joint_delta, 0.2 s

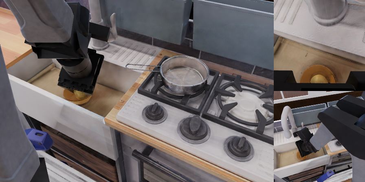R joints 28 110 42 14 -7 14, 306 198 -75, 45 38 -81, 33 -91 -24, 31. Camera 11 -155 351, 61 37 -70, 50 -87 -3

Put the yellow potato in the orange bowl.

R508508504495502498469
